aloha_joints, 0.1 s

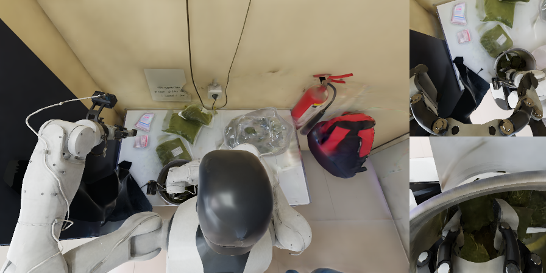R joints 8 -109 -22 -86 7 16 56, 211 215 64, 1 25 -97, 100 -2 1, 36. L joints 56 50 -87 -107 -55 -6 -68, 354 349 508, 53 -13 -84, -25 -97 0, 120. Camera 15 55 1183, 41 -2 -91, -2 -100 2
[0.973, 0.877, -1.514, -1.861, -0.963, -0.110, -1.183, 1.00, 0.143, -1.907, -0.387, -1.498, 0.131, 0.284, 0.976, 0.30]

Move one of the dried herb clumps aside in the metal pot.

[0.973, 0.877, -1.514, -1.861, -0.963, -0.110, -1.183, 1.00, 0.142, -1.904, -0.390, -1.504, 0.130, 0.288, 0.972, 0.38]
